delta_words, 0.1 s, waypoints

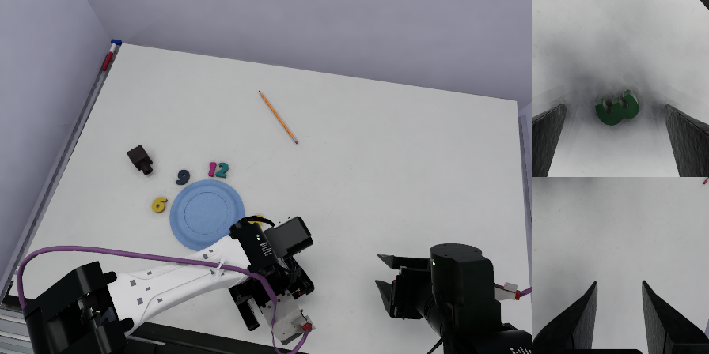R 217 624 64, 2 88 47, 6 -47 88, 45. L 13 759 39, 26 87 -42, -86 1 -51, 90. Camera 779, 0 93 36, 100 0 0

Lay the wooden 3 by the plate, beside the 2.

R up 1 away 1 tipaway 0 open 1 L left 2 down 2 near 3 tipnear 1
